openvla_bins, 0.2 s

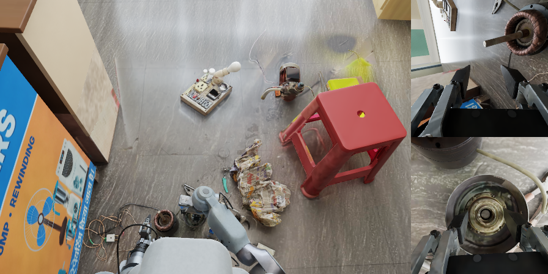R -52 378 1501, -14 45 88, 13 -87 47, 54. L -238 358 1337, 6 -49 87, -3 87 50, 48. Camera 1560, 2 -46 -89

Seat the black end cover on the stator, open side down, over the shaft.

130 121 109 143 109 122 34 136 121 126 124 159 104 125
